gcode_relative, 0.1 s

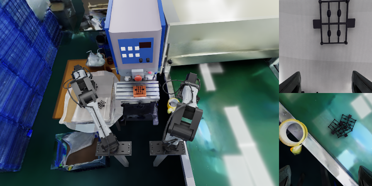R 274 -308 263, 20 -31 -93, -62 -77 12, 83. L 451 391 134, 15 4 -99, 8 -100 -3, 61. Camera -180 -4 1106, 52 1 -85, -1 -100 -1

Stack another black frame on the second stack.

T1 G91 G1 X1.4 Y-12.0 Z-21.8 A-0.4 B0.9 C-5.3 S82.6
T2 G91 G1 X5.9 Y-2.0 Z-2.8 A0.0 B-0.3 C-0.1 S60.6
